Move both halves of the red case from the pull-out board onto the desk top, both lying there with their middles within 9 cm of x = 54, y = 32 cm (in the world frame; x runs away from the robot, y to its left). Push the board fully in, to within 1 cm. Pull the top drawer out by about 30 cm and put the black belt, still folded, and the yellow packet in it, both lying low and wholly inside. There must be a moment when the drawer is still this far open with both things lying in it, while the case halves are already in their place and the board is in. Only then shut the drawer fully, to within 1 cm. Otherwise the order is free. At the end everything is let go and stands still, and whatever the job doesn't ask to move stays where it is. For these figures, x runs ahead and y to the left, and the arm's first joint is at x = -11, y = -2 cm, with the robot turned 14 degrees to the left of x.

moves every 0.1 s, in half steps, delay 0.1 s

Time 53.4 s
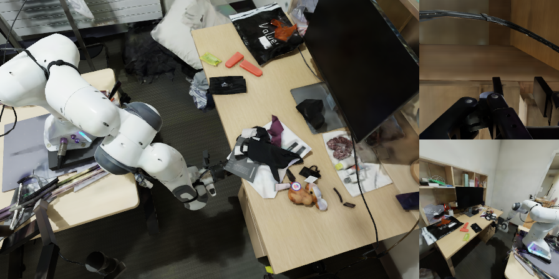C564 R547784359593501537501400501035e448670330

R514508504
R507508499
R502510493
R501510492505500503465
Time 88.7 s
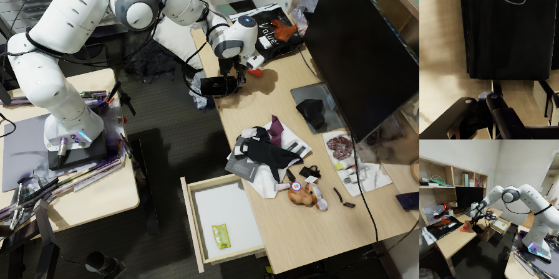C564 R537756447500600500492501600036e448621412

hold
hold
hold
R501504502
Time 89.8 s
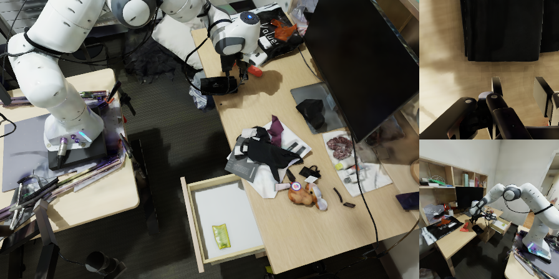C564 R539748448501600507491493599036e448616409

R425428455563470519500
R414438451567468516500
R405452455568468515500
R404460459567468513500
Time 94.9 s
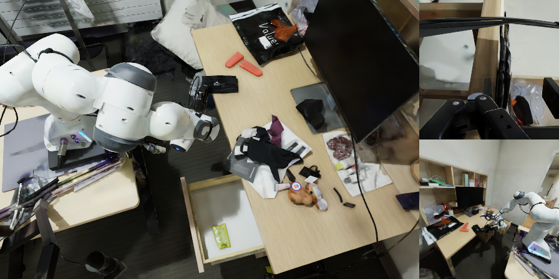C564 R500753440531512594504401511049e453638334

R501506504499500498460
R501502502500500500461
R502500499500500500470
R502498499500500500480
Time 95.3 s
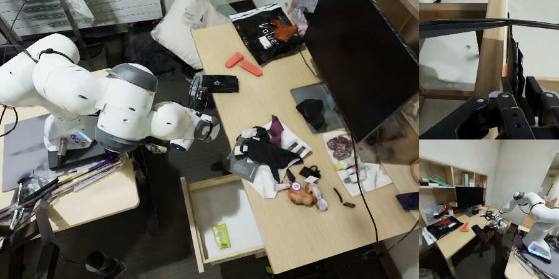C564 R500754441531512594504401512015e454639334

R499498498500500500489
R499498498500500500493
R498500497500500500493
R498500497500500500493
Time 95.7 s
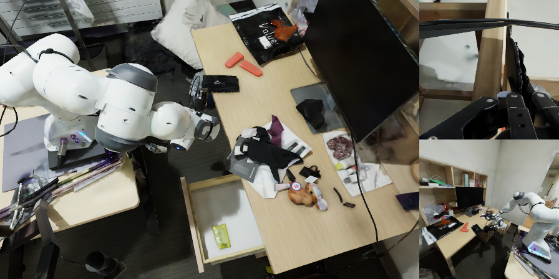C564 R501754441531512594504401512007e453639334

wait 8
R499478498
R499456498
R494430479
R490408462
R482388420
R470376386
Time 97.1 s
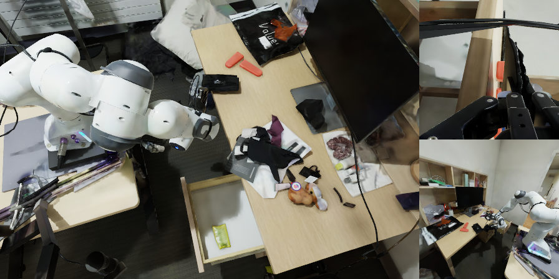C564 R500748438532513594503401512007e451633332

R461374358496508508493
R449380343492514512493
R442390337487524518493
R439400337482530522493
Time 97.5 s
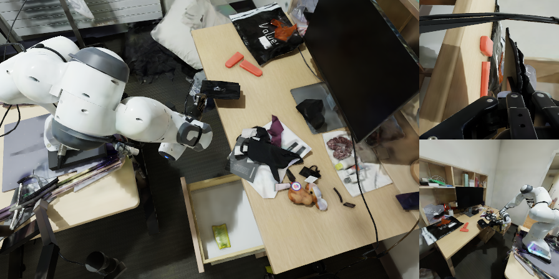C564 R499735417539516591506401515007e440615326

R443410336480536523493
R449418336479536525493
R455430334479538525493
R461436332477540523493
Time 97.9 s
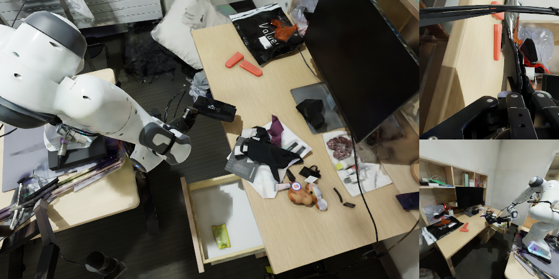C564 R492726387554533577522406525007e422593329

R469450330477540523493
R477462329477542523493
R487482329477542523493
R497498329477542523493
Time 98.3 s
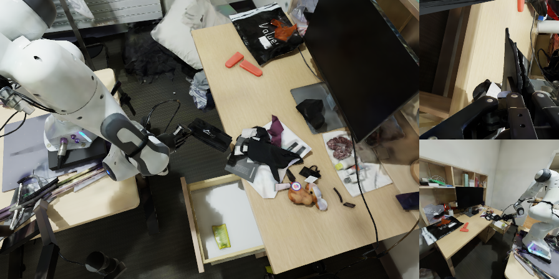C564 R488723363564546561535411529007e413581337

R511520335479542525493
R527538338480542523493
R552564351481544521493
R571588364481542521493
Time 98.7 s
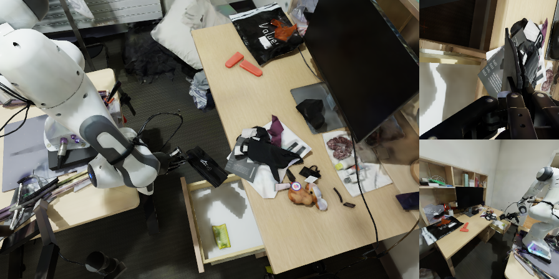C564 R488726336570560538552420531007e410579339

R592618391482536519493
R604642412485530517493
R615662436492518512493
R621674450496508508493
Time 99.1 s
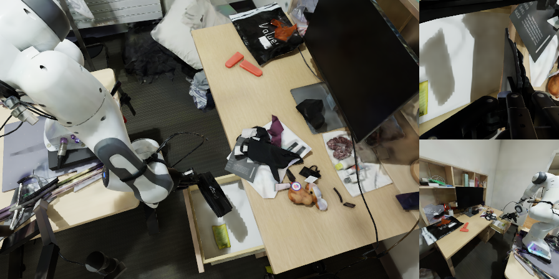C564 R500741319570569516565428526007e421591331

R625680467498502507493
R628680477
R630674493
R629668505
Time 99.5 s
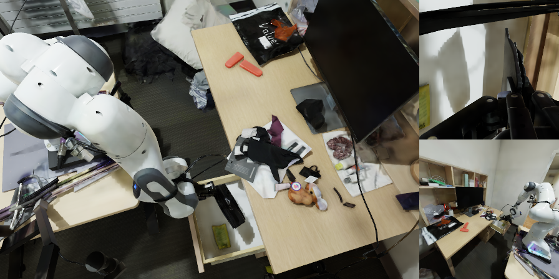C564 R514760316569570516566429525007e435609325

R614646509
R597624507
R575598501
R562576497
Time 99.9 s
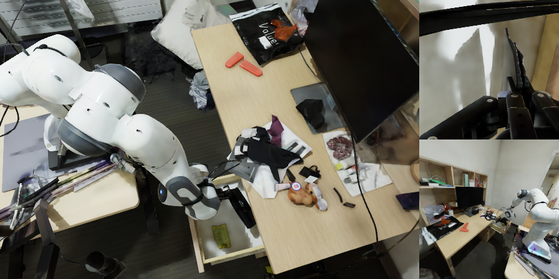C564 R528779318569571516566430527007e446629326

R550560496
R544552498
R533540499
R521528501
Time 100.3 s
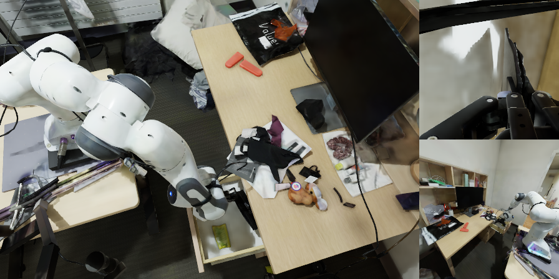C564 R534786318569571515566430528007e449638327

R514520502
R510514500
R508512501
R508510504
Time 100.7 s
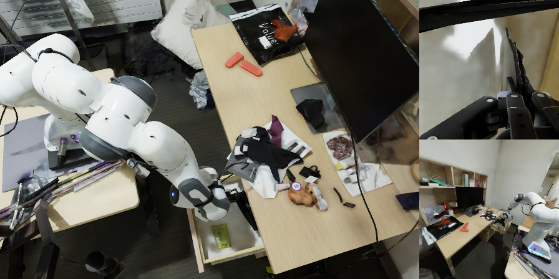C564 R536788317569571515566430527007e450641328

R507510505
R505508506
R502506503
hold
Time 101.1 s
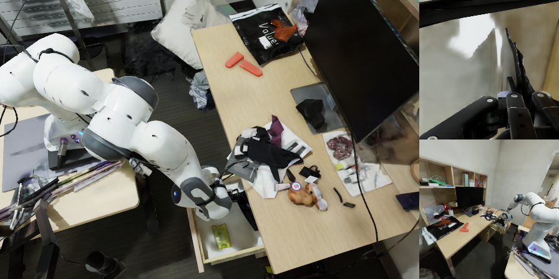C564 R537789318568571515567430526007e451642329

hold
hold
hold
hold
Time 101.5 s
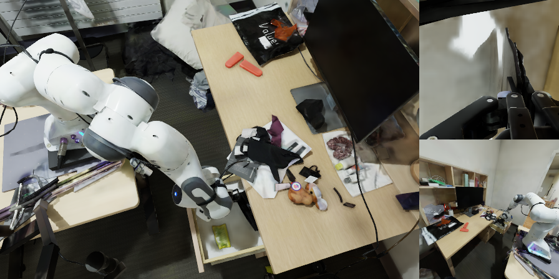C564 R537790318568572515567431526007e451642329

hold
hold
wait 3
R504510502502500499514
R508522504502500499507
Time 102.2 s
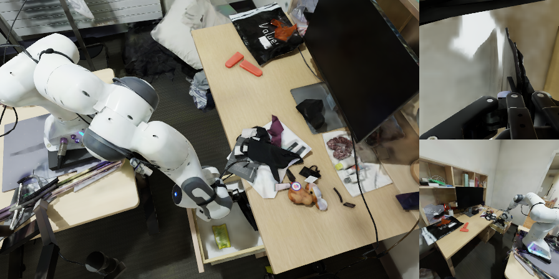C564 R537790318568572515567431526007e451643329

R514534504502500499511
R521546507
R525552508499500498509
R529554510499500498505
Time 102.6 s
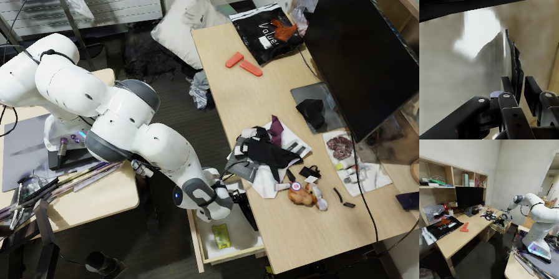C564 R537793318568572515567431526019e451646329

R527552509499500498508
R527550504
R520538502498500501533
R516526500498500501529
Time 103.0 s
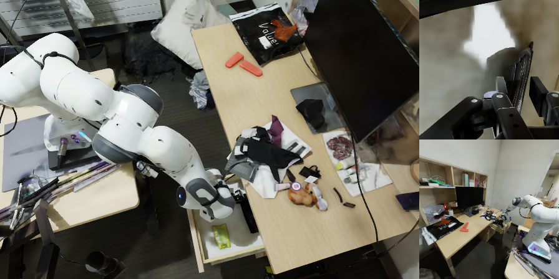C564 R540800319569571516567430525029e452653331

R510516500498500501527
R507510499498500501518
R504508499498500501509
R503508500
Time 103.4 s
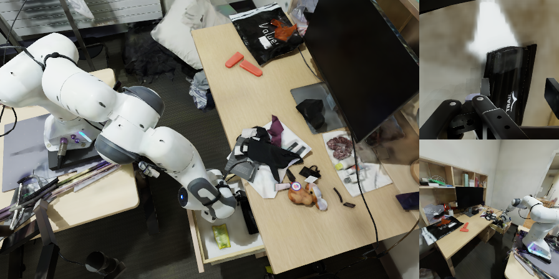C564 R542801319569571515567430525057e452656332

R502508503
R501508504
R500504503
hold
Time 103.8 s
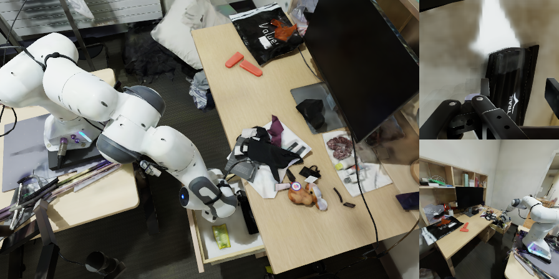C564 R542802320568571515567430526057e453656333

hold
hold
R489480496
R475464494
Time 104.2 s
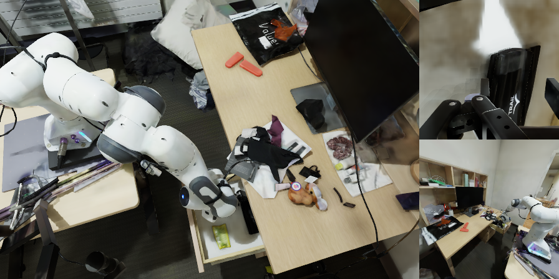C564 R542802319568572515567431526057e453656333

R460430488
R446396484
R427360479499498498500
R412334476498492497500
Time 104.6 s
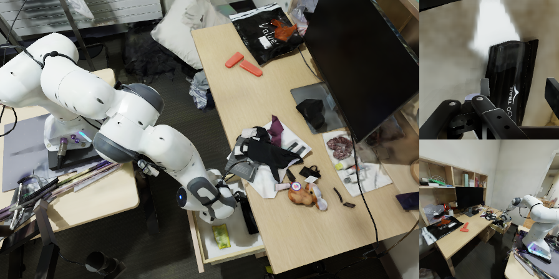C564 R538797317567573515568432525057e452650331

R400336480492472503486
R395348487488454507486
R389368492487440513476
R386384499487436516485
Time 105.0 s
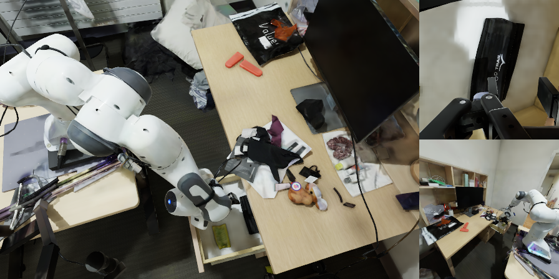C564 R528779309562576518567437539043e447630328

R378404500488434517472
R372420500488434517481
R367442496489434519475
R364460496488434520485
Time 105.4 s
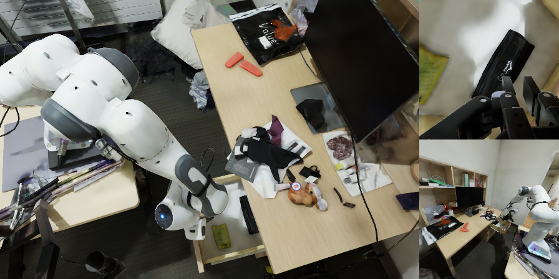C564 R511767302544585528553450569014e443615329

R368482495489434522485
R371500495489434522494
R378518495488432520500
R383534494488432520500
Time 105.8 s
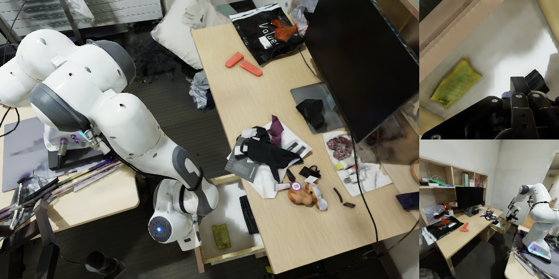C564 R496767297526592530536462585000e442612331

R391552492488430517500
R397568490489428519500
R406592488494448512500
R418612481498466507500
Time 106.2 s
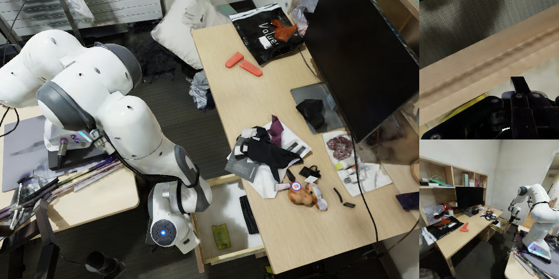C564 R481774293507596527511472596000e444615331

R449604484501482502500
R476588489502488499500
R496556495505492496500
R507528502503494495500
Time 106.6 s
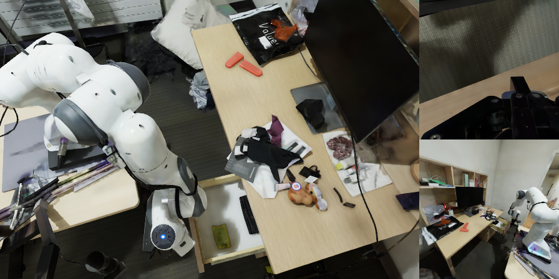C564 R473788290500597525503475597000e447625329

R507510505505494493500
R502502506505496493500
R497500510506496495500
R494500512506496495500
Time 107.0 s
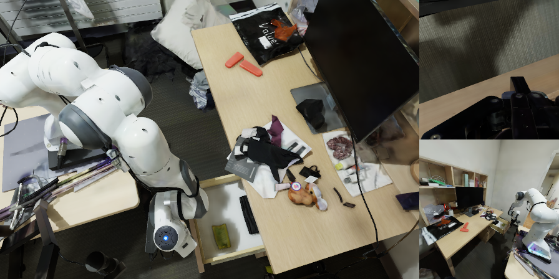C564 R475790290500597525502475597000e447628328

R493500511506496495500
R495500509505498496500
R493498508
R496498508
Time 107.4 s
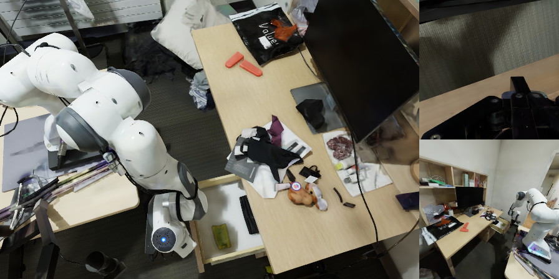C564 R474791290502597526500474597000e446628327

R499496508
R501496507
R501496504
R500496503
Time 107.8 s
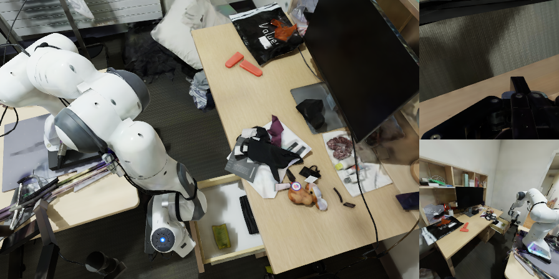C564 R474791291502596527500473596000e446628326

R500494503
R501494502
R501494502
R501494502
R500496500
R500496500
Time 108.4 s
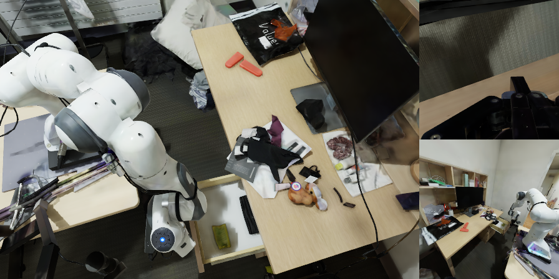C564 R474791291502596527500473596000e446628326

hold
hold
hold
hold
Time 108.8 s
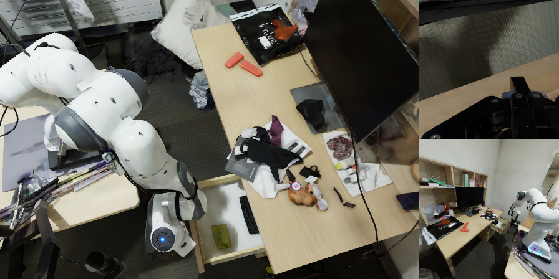C564 R474790291502596527500473596000e446628327

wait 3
R507520502
R515542503
R528552506
R542560508500500497500
R553552506
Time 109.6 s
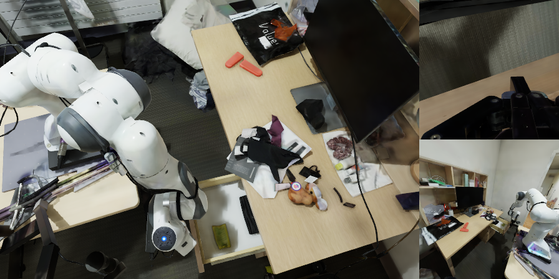C564 R475793293502596528499472596000e447630327

R561542505501502494500
R577532507502504483500
R591526512506506472500
R616526517508506458500
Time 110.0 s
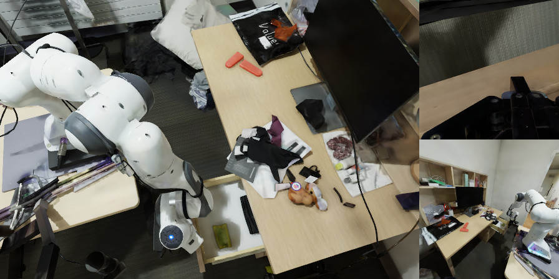C564 R483795295506596529497471596000e447633326

R639526520509506447500
R650526521509506441500
R656526522510506438500
R656526519509506437500
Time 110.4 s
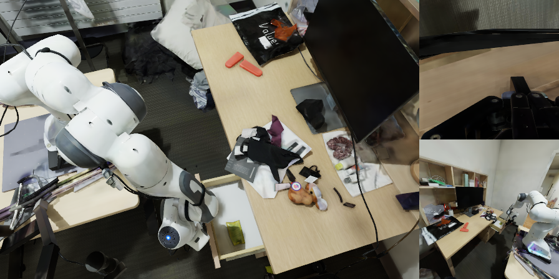C564 R501795300530589535489467594000e442638318

R657526518509508437500
R656526516509510434500
R656526513510512433500
R652526511510514433500
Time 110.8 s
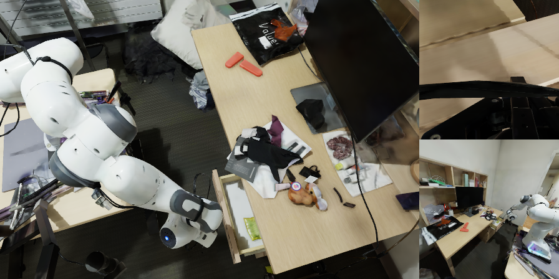C564 R518795305552576539480466592000e436647312

R648524510512516432500
R629524505509516441500
R611524498508516453500
R593524492505514468500e516606549
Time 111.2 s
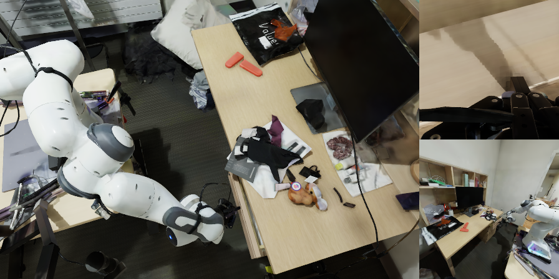C564 R537795311573554542473468591000e432663310

R582524491503512478500e529586559
R570524488500508487500
R561522490498506494500
R550522489499506498500
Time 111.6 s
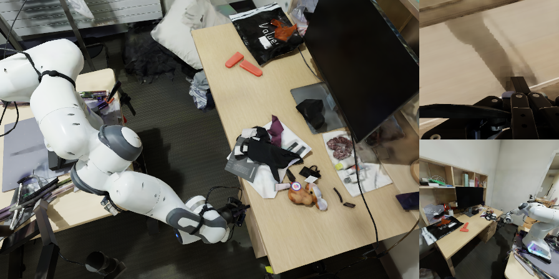C564 R548795313580544541471469591000e434672315

R543522486502508499500
R536522484503508500500
R534522485504508502500e524542550
R532522485504508502500e525542554
